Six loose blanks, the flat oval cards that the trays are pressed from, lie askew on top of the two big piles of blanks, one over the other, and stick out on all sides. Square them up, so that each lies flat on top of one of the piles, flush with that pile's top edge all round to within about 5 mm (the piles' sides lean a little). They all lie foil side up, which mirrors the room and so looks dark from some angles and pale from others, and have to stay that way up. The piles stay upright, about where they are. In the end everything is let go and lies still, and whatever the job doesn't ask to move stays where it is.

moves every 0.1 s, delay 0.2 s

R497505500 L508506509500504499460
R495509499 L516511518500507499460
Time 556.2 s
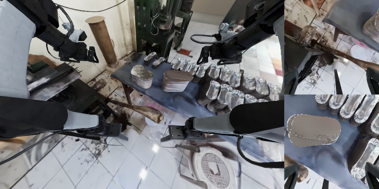C556 R577562343502589546600500497098 L422561347501587549600501497098

R492514498501501500500 L523517527500511498460
R490513498 L526520534500512497460
R489511499503502499500 L527519536501512496460
R493506501503502499500 L522512529503510497469
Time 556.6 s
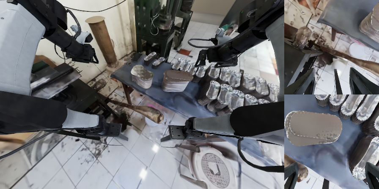C556 R576567342501590544600500497098 L427565351504589546600500490041

R493507502503503499500 L523511529503511496484
R493509501503503499500 L525512530503512496500
R491512500503502499500 L530516535503514496500
R493507500503502500500 L525513528503512496500
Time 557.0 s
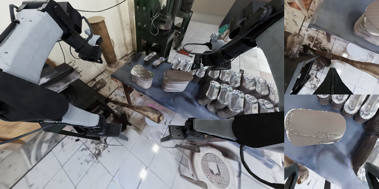C556 R573571342502590545600499496098 L433570360511589545598498481000

R494507501503503500500 L525512528503512496500
R493509501503503500500 L526512529503513496500
R491513500503502499500 L530515534502515495500
R493508500503502499500 L526511529503512496500
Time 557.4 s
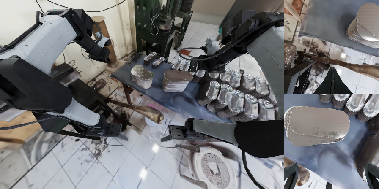C556 R571575342503589545600499495098 L440576368518589543595496470000

R494507501503502499500 L526506530504512495500
R494508502503503499500 L528503531506513495500
R492512500503503500500 L532506536505515494500
R494508500503503500500 L527506529504513495500
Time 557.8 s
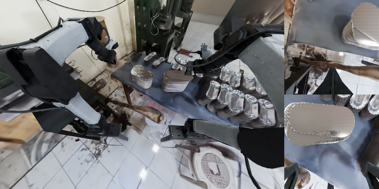C556 R568579341504589546600499495098 L447583376524589538591493460000

R494507501503503500500 L526507529503513495500
R493508502503503499500 L528506529504514495500
R491513500503502499500 L532507534504515494500
R494509500502502499500 L528507526503513495500
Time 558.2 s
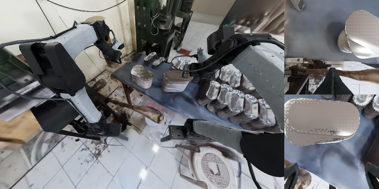C556 R566584341504589546600499493098 L454588385530588535586490450000

R495507500503503499500 L527509524502513495500
R496505502504503499500 L525506523503512495500
R495508501503503500500 L525505524503512495500
R496507501502502500500 L523507519502511495500
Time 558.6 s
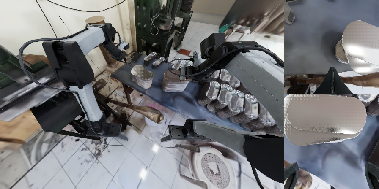C556 R563588341505589546600498493098 L461593393536587532580489441000

R496504501503502500500 L520506515501510495500
R497503501503502499500 L516503511501508496500
R498502500 L514501509501507496500
R499500501 L513501506500507496500
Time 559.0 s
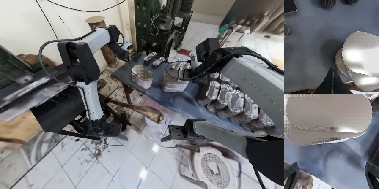C556 R562591340506588546600498492098 L466596400541586531575488435000

R499501500 L513502505499506496500
R498501500 L512503505499506497500
R498502499 L512505504498506497500
R498501500 L512504504499506497500
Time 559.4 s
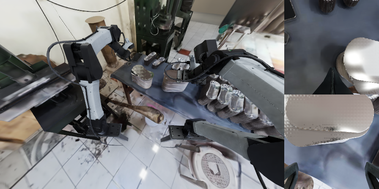C556 R561592341506588547600498491098 L468596403543585530572488432000

L511503502499505497500
L509502499499504497500
L507500499499503497500
L507499499499503497500
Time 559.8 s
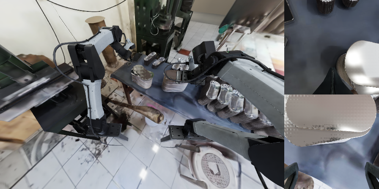C556 R561593341506588547600498491098 L470598404543585529570488430000

L506499499499503497500
L506499499499503497500
L506500499499503497500
L506500499499503497500
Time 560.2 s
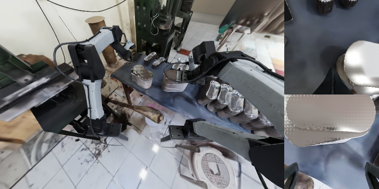C556 R561593341507587548599498490098 L470597404544585529570488430000

L506500500499503497500
L506500500499503497500
L506500500499503497500
L506501499499503497500
L506501499499503497500
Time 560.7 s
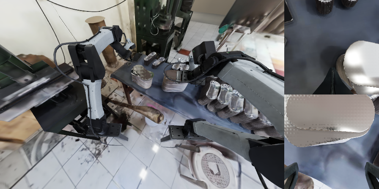C556 R561593341507587548599497490098 L470597404544585529570488430000

L506501499499502497500
L506501499499502497500
L506501499499502497500
L506501499499502497500
L506501499499502497500
L505501500499502497500
L504502500
L502502500
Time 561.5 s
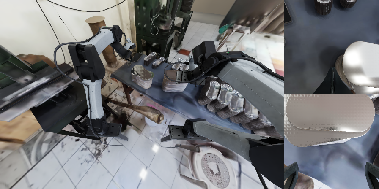C556 R561593341507587548599497490098 L471597404545585528569487429000

hold
hold
hold
R494514500494499502500 L499507499502498504500
